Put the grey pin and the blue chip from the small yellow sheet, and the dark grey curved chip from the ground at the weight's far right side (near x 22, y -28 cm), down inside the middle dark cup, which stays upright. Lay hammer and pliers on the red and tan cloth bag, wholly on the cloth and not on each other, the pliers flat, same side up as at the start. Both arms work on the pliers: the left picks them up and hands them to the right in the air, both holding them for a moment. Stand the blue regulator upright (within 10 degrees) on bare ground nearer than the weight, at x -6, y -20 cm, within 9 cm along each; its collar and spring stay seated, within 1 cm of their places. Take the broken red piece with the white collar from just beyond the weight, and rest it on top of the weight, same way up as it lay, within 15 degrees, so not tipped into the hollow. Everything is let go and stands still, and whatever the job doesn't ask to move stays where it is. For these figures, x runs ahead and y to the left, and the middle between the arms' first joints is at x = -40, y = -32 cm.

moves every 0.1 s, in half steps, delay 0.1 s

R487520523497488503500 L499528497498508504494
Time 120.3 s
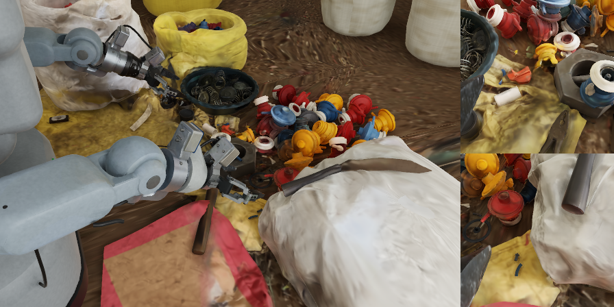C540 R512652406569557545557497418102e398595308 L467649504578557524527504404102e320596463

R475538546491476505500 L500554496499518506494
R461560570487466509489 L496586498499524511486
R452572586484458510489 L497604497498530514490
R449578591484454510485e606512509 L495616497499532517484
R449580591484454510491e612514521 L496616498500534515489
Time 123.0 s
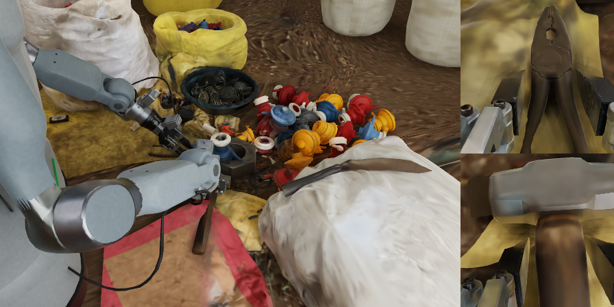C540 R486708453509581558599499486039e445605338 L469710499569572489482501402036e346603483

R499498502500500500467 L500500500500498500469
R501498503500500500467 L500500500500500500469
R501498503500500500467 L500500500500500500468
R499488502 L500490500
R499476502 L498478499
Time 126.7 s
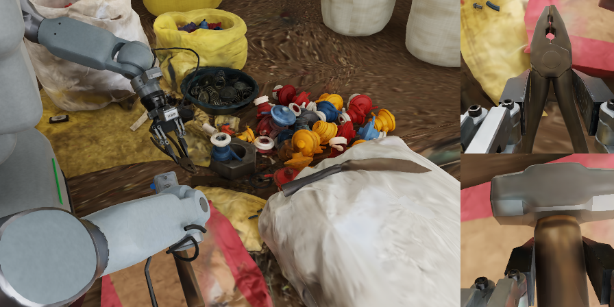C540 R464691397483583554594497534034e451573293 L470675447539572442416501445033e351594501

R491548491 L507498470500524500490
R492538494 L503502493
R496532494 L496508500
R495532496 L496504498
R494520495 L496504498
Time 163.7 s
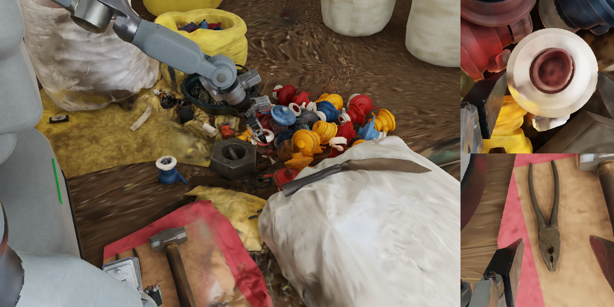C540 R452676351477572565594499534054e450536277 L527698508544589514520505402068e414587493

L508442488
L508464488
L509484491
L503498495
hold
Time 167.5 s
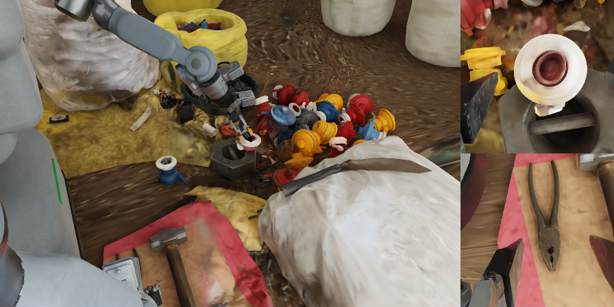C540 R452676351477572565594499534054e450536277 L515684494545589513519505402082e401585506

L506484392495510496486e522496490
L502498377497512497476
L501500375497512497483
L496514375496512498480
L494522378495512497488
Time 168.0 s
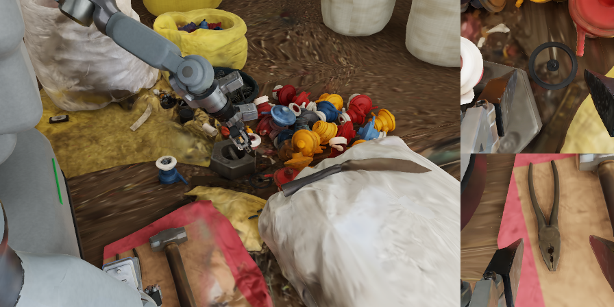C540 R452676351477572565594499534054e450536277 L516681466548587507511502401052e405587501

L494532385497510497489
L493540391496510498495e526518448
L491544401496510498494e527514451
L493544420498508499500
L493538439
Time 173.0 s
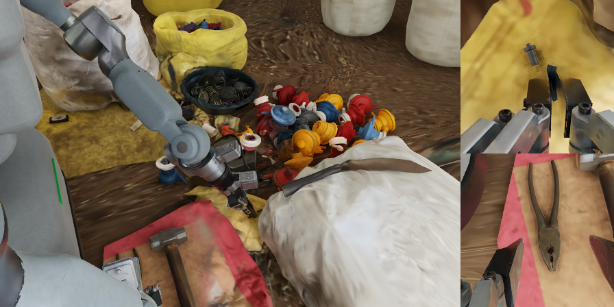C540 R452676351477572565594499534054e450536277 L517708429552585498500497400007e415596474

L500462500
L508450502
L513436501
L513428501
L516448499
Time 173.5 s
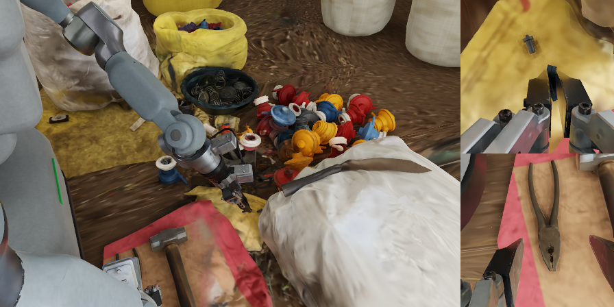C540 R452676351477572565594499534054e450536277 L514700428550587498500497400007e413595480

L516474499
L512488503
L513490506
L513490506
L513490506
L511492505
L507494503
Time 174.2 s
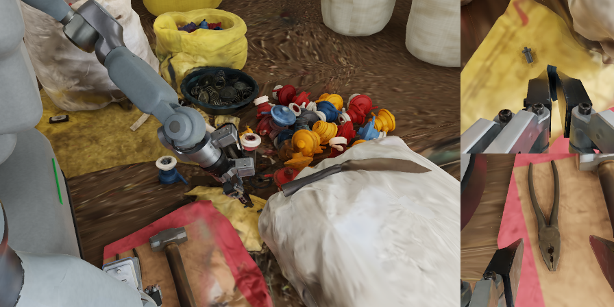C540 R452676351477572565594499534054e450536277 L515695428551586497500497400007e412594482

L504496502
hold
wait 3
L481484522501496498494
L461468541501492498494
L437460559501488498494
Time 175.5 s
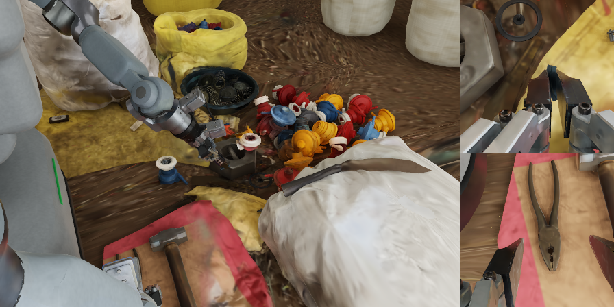C540 R452676351477572565594499534054e450536277 L497681455556582510517500401007e391591503

L435494602499482497494
L440496607502482496494
L441498609502484496494
L441500609502484496494
L442500612502482496494e422470526
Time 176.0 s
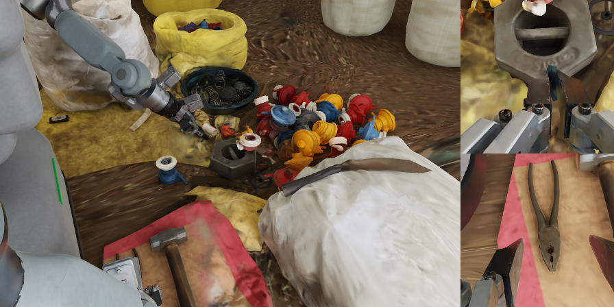C540 R452676351477572565594499534054e450536277 L481679484557580521533501406007e371585514

L441500609502484496494e425470520
L437502612502482496494
L439502613502482496494
L440506611501484498494
L440512615501486498494
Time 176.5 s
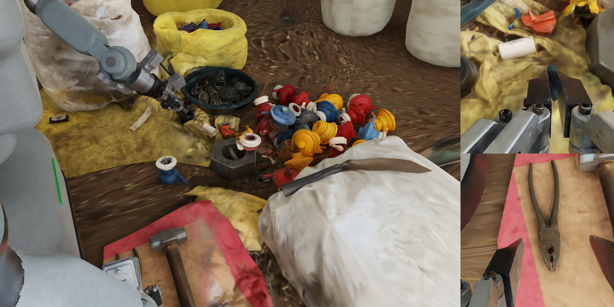C540 R452676351477572565594499534054e450536277 L467678514557577531547501412007e355575521

L441520618503488499494e455470508
L440528620502490501494e459476503
L445536615502494501494
L446542616
L453544597
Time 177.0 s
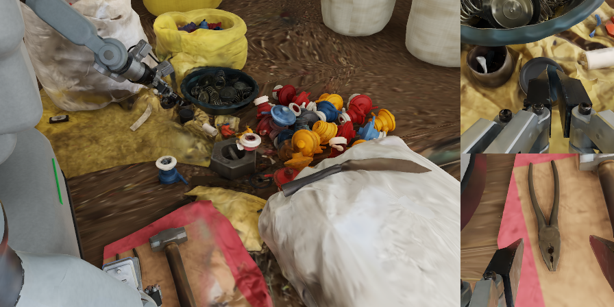C540 R452676351477572565594499534054e450536277 L455683542556575535553500415007e346568524

L461540585
L489538563
L513540548
L531534532
L528528530
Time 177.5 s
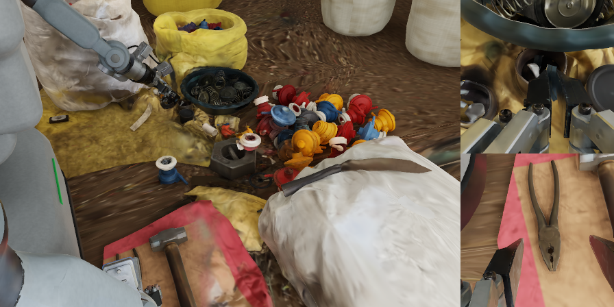C540 R452676351477572565594499534054e450536277 L453692559555575536554501416007e349571523

L519526522
L511528514e516528483
L503532508e513528482
L499532506
L494522504
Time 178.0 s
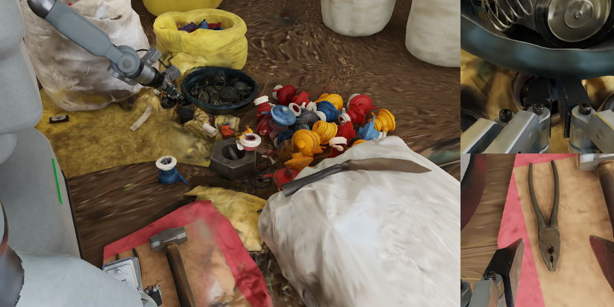C540 R452676351477572565594499534054e450536277 L458698563556575536554501416007e354577520

L497510503
hold
hold
L499502497
L499502497
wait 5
L500502500500500500514
L500502500500500500514
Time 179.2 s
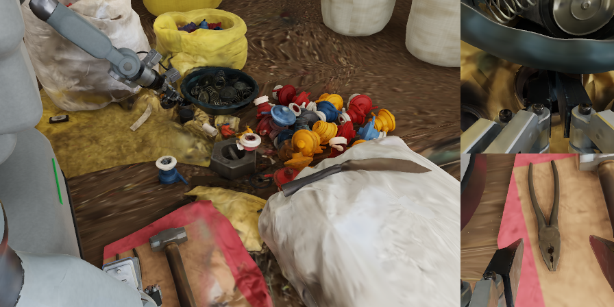C540 R452676351477572565594499534054e450536277 L458700563555575536554501416008e355578519

L500500500500500500511
hold
hold
hold
hold
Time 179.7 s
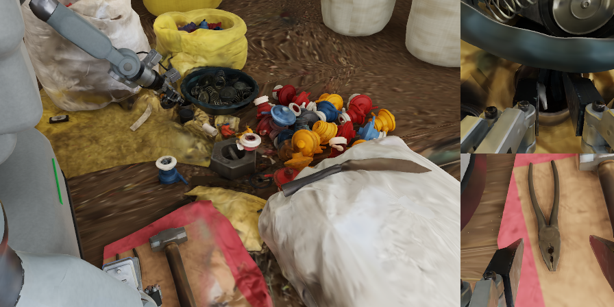C540 R452676351477572565594499534054e450536277 L458700563555575536554501416019e354578519

L490482493
L480464486
L465456475
L460454462
L469452439
L481450421
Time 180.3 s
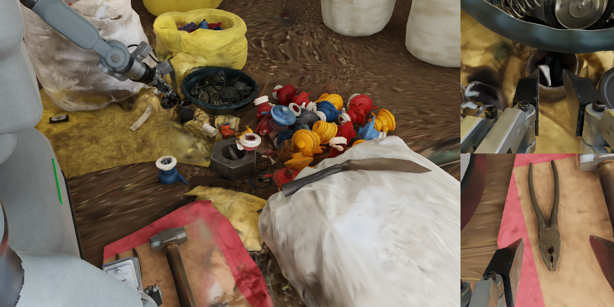C540 R452676351477572565594499534054e450536277 L450690559554575537554502416019e347571522

L516454393496502498509
L537458378496502498509
L555466367496504498511
L558476366496504500506e514554469
L565482369496504500505e523568460
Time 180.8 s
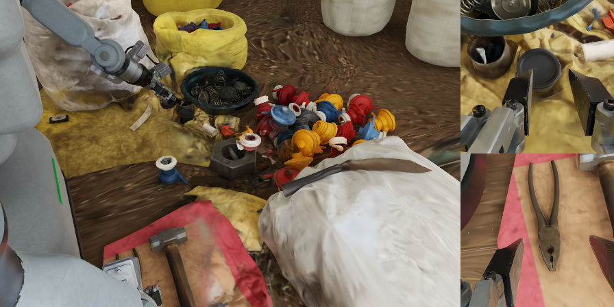C540 R452676351477572565594499534054e450536277 L456680533555575537554502416031e345571521

L566486376496504498500
L568494382497506501500
L572496383497506501500
L574496382496506498500
L571500385498506499500e554566435
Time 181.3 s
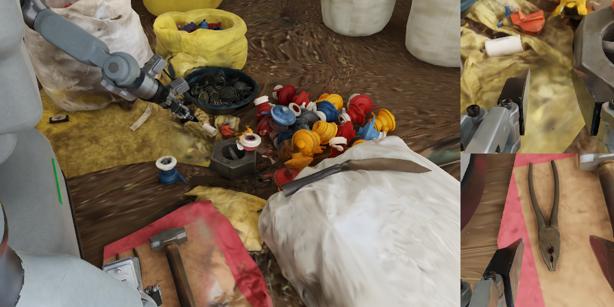C540 R452676351477572565594499534054e450536277 L473678502556576533550500414034e356587510

L570502387499506502500e558564428
L568504386497506501500
L568502391497506501500
L566504390499506502500
L572512392498512504500
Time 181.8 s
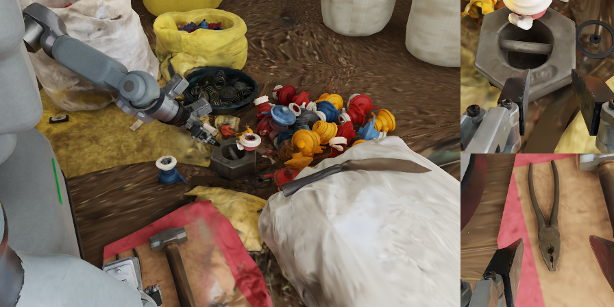C540 R452676351477572565594499534054e450536277 L491678472557577528545499411034e372601493

L574522393496518505500e570522433
L578534404495526506500e573510448
L576544407494530508500
L570548429494532508500
L565552435493536510500
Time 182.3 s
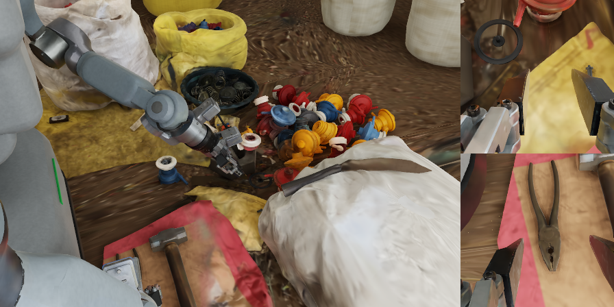C540 R452676351477572565594499534054e450536277 L511685444558580510524495403034e391604480

L550548459496530509500
L541538473498522508500
L520524490500512504500e543480502
L508508502e522486510
L499504506
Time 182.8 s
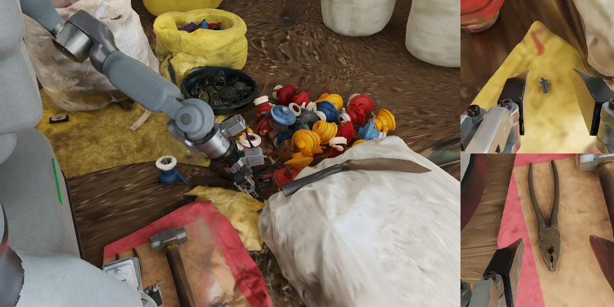C540 R452676351477572565594499534054e450536277 L522693434555584495504491400034e406600478

hold
hold
hold
L502522501501500503495
L502542501502500505495
L500546500502502505492
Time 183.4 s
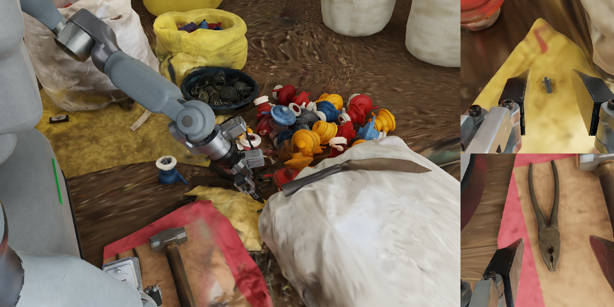C540 R452676351477572565594499534054e450536277 L522696434554584495504492400032e408599477

L500538500503502503494
L501528503
L501522498e518492495
L502520501e519490498
L501518503
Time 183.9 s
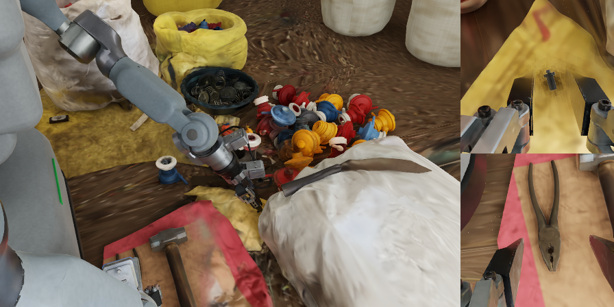C540 R452676351477572565594499534054e450536277 L522704434552585495504492400025e411598474

L500514500
L498510499
L499506497500500500494
L500502496500500500494
L500502496499500502495
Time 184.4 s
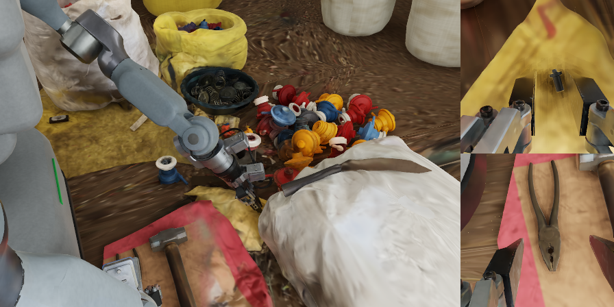C540 R452676351477572565594499534054e450536277 L522707434552585496504493400022e413597473

L498502495
L498500495
L498500495
L498500495
L497500497500500500494
L499502497500500500494
hold
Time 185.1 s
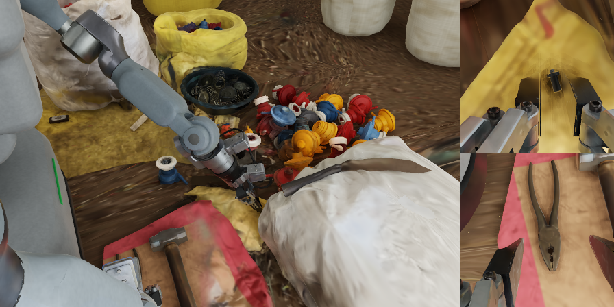C540 R452676351477572565594499534054e450536277 L522707434551586496504493400015e413597472

hold
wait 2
L499500502500500500495
L499500502500500500495
hold
hold
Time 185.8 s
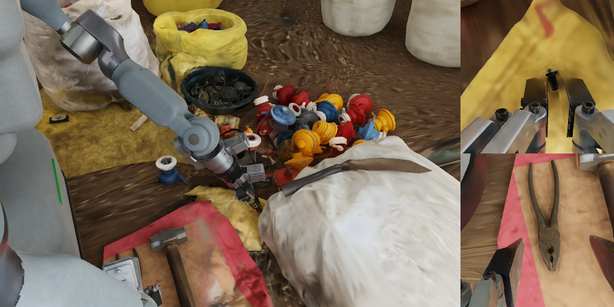C540 R452676351477572565594499534054e450536277 L522707434551586496504493400010e413597472

hold
hold
L500500500500500500491
L500500500500500500491
L500500500500500500491
hold
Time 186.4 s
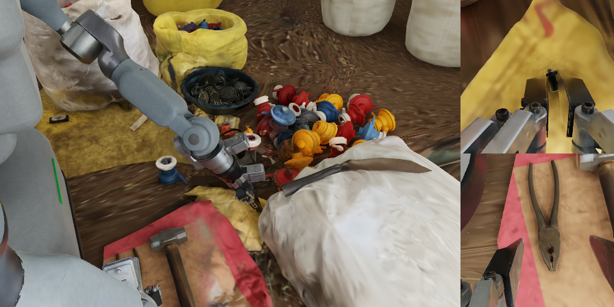C540 R452676351477572565594499534054e450536277 L522707434551586496504493400010e413597473

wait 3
L500486500
L498474499
L499462497
L500458496
L500448496
L497440497e498486539
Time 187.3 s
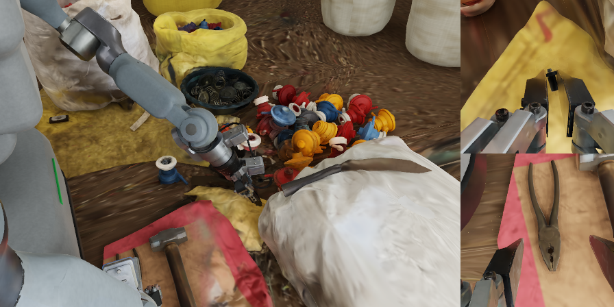C540 R452676351477572565594499534054e450536277 L521700434551586496504493400010e411597477

L503458495e504486528
L508480497
L503496499
hold
hold
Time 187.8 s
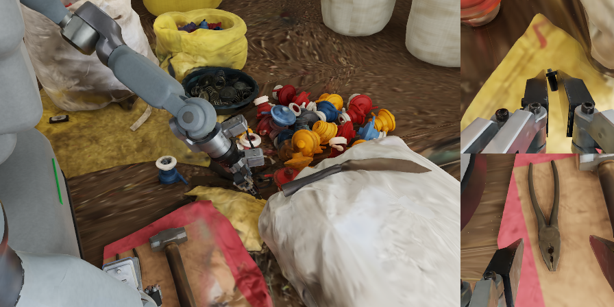C540 R452676351477572565594499534054e450536277 L521694434551586496504493400010e409596482

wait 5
L479484521501496498491
L458468544503492497491
L435460565502486496491
L423452570500484496491
L419456584503484495491
L421462589503484495491
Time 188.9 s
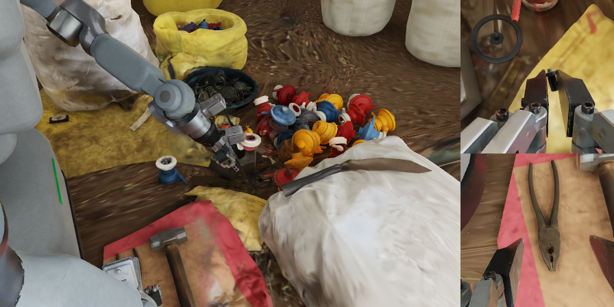C540 R452676351477572565594499534054e450536277 L507685451554584505515497401010e396595495

L425476595501484494491
L428484603503482495491
L427492610504482495491
L432494609503484495491
L430496613502484496491e411474530
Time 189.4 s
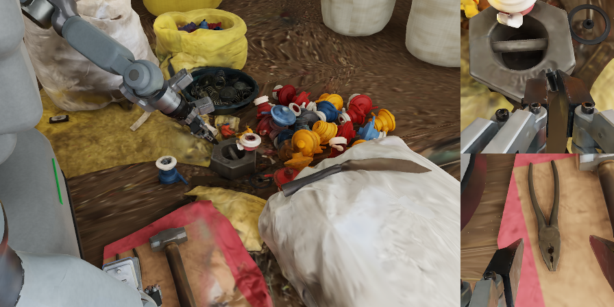C540 R452676351477572565594499534054e450536277 L488680479556581517531498405010e374589510

L430496613504482495491e413474521
L428498612504482495491
L430498613503484497491
L433500617503484497491
L434502615504484495491e439462514
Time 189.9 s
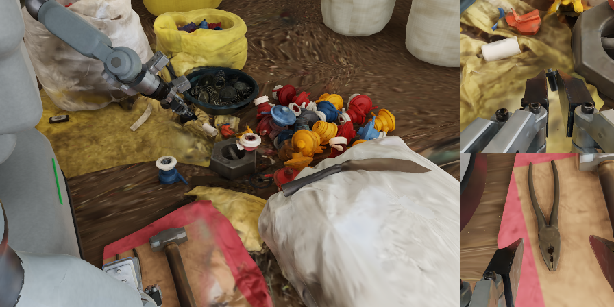C540 R452676351477572565594499534054e450536277 L471678510556578528545500411010e355579518

L432512618503486497491e443466509
L432522623503488499491
L437530627503490499492
L440540624502494501492
L449542611
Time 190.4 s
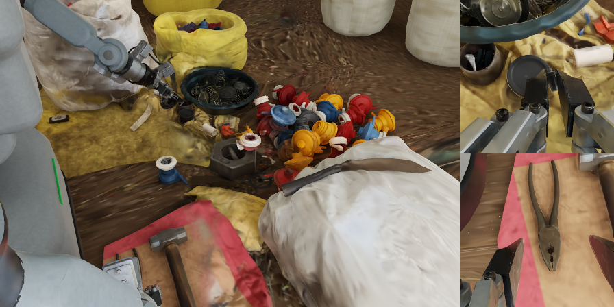C540 R452676351477572565594499534054e450536277 L456682539556575534553499415010e344571521

L457540602
L485540575
L506538562e520534485
L530532540e528542482
L530530536
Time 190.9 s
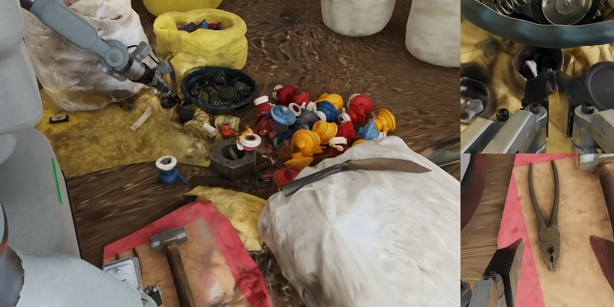C540 R452676351477572565594499534054e450536277 L452692558555576535553500415010e346572521

L525526527
L515526520
L506528511
L506530507
L502520505
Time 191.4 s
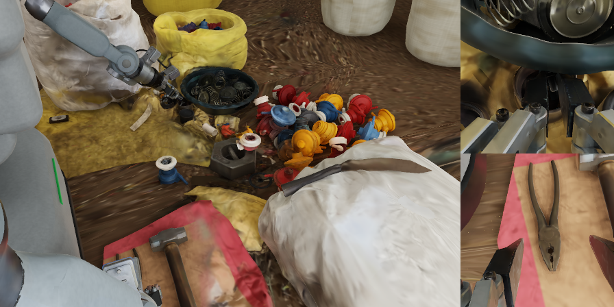C540 R452676351477572565594499534054e450536277 L457698562555575536554500416010e352579518

L498508504
hold
hold
hold
L500500500502500501514
L500500500500500500512
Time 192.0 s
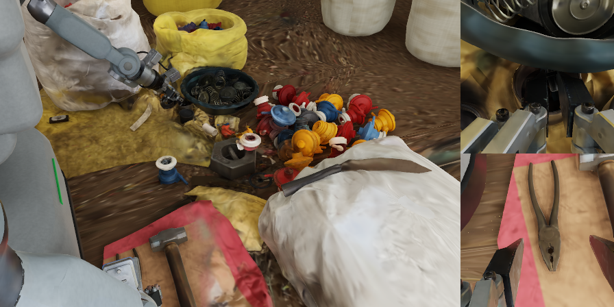C540 R452676351477572565594499534054e450536277 L457700563555576536554501416010e354580517

L501502498500500500509
hold
hold
hold
hold
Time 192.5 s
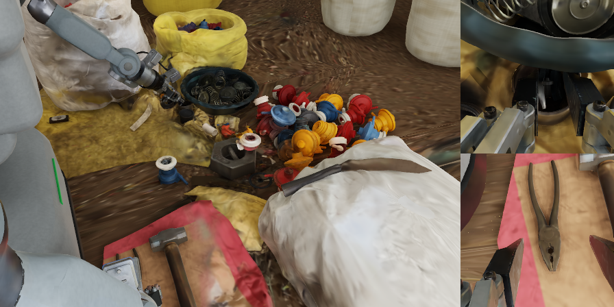C540 R452676351477572565594499534054e450536277 L458700563555576536554501416020e353580517

L490482493
L482464487
L471456478
L468454470
L458446463
L453438458
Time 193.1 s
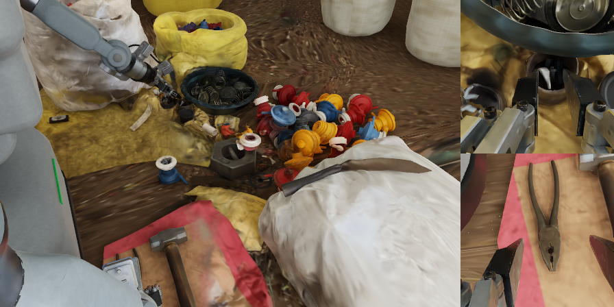C540 R452676351477572565594499534054e450536277 L451690560554575537555502416020e345572521

L457444460
L467454463
L482476476
L494494489
L500500496
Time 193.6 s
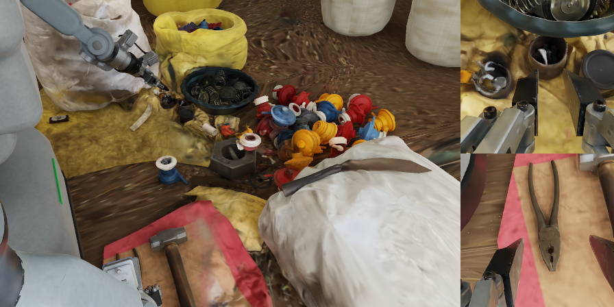C540 R452676351477572565594499534054e450536277 L443679554555575537554502416020e337560524

hold
hold
hold
hold
hold
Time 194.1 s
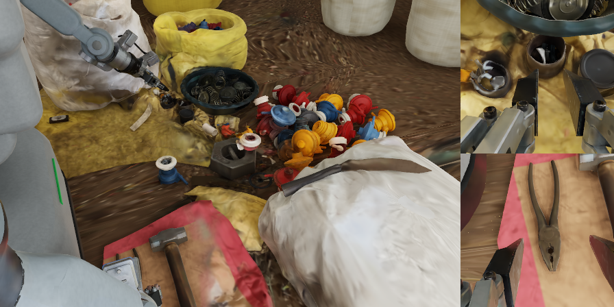C540 R452676351477572565594499534054e450536277 L443679553555575536554501416020e337560524

hold
hold
hold
hold
hold
